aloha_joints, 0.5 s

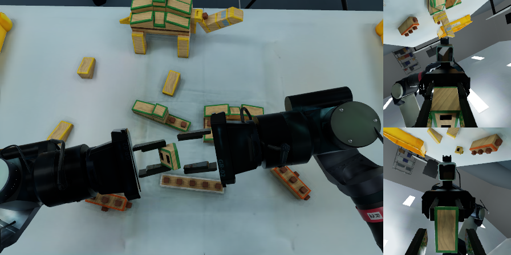R joints -21 -28 15 -104 -105 72 -19, 230 3 221, -14 98 -15, -90 -19 -40, 47. L joints 0 34 -12 -114 115 52 31, 226 50 207, 25 -96 -9, 90 19 40, 31. Camera 154 0 623, 29 0 -96, 2 -100 1
[0.007, 0.602, -0.210, -1.982, 2.005, 0.912, 0.549, 0.65, -0.368, -0.484, 0.270, -1.811, -1.825, 1.248, -0.328, 0.98]

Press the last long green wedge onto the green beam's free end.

[0.006, 0.601, -0.210, -1.982, 2.005, 0.912, 0.549, 0.00, -0.379, -0.453, 0.305, -1.813, -1.790, 1.220, -0.315, 0.99]
